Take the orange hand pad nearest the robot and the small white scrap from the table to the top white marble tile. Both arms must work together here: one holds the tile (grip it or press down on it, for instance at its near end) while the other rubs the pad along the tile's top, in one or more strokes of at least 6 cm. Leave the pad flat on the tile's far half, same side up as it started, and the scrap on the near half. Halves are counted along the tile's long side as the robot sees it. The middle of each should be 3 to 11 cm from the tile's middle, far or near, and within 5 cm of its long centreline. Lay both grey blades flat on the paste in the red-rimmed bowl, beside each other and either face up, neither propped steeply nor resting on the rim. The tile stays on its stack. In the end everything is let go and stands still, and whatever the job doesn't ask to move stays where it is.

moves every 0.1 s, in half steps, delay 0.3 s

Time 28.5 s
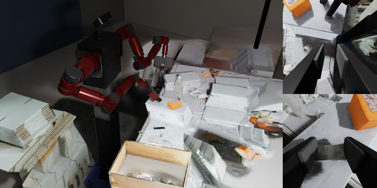C535 R533798667562576518528500404044e452751598 L540772708490593463403500525022e508760745

R500518500
R500518500
R498514499
R498506499500500500516
R500502500500500500516e494508508
R500500500500500500506e494508508
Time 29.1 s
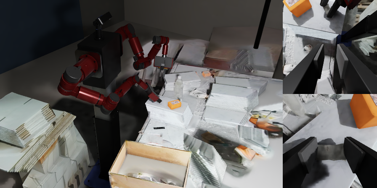C535 R533801667562576518528500404044e452752598 L540772708490593463403500525022e508760745

hold
hold
hold
R496478495499502502500
R493454492499504502500
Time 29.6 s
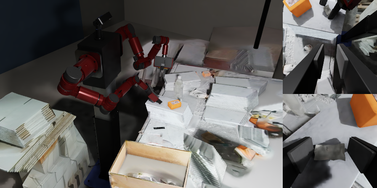C535 R533801667562576518527500404059e451753598 L540772708490593463403500525022e508760745

R474446473499514506471
R452448450497526514471
R458460455498524512488e496506503
R469466468501516507500e492510507
R482484488502508505500
R496496500
